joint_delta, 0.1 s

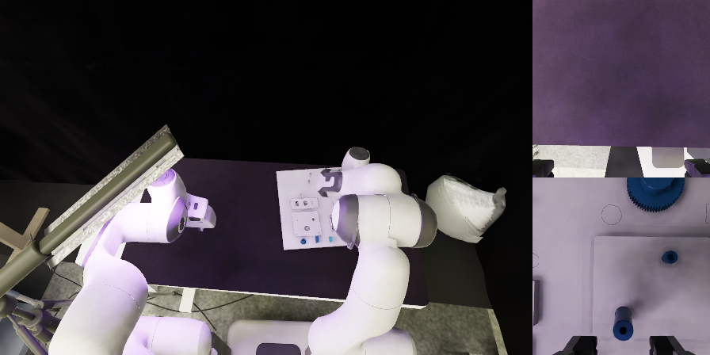R joints -7 28 1 -120 1 149 32, 581 -320 84, 2 1 -100, 10 -100 -1, 33. L joints -1 -39 0 -159 1 120 46, 328 243 305, 0 1 -100, -5 -100 -1, 78. Camera -102 -42 1215, 56 3 -83, 2 -100 -3

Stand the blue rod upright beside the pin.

R508508493511495490517501
